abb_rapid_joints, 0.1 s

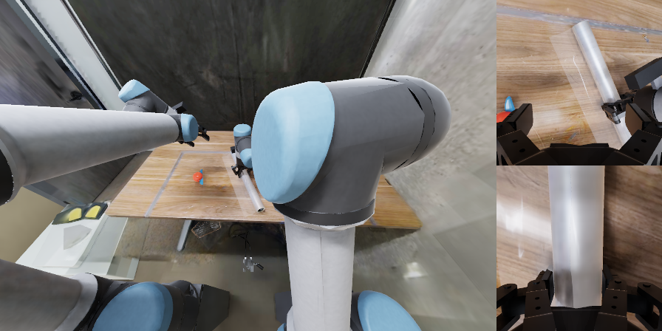R joints -163 -57 100 -132 -90 -5, 547 63 26, -1 0 -100, 39 -92 0, 40. L joints -182 -84 112 -137 -114 -7, 561 264 243, 29 -42 -86, -6 -90 42, 85. Camera 40 22 636, 69 2 -72, 3 -100 0
T_ROB_R: MoveAbsJ [-162.5,-57.4,99.8,-131.9,-90.1,-5.3], vmax, fine, tool0;
T_ROB_R: g_MoveTo 40.0;
T_ROB_L: MoveAbsJ [-182.1,-84.0,111.8,-137.4,-114.3,-6.7], vmax, fine, tool0;
T_ROB_L: g_MoveTo 84.8;

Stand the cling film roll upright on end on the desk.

T_ROB_R: MoveAbsJ [-163.3,-64.0,102.3,-134.2,-89.3,-6.2], vmax, fine, tool0;
T_ROB_R: g_MoveTo 0.1;
T_ROB_L: MoveAbsJ [-181.7,-82.0,108.2,-145.6,-127.3,-4.3], vmax, fine, tool0;
T_ROB_L: g_MoveTo 85.0;
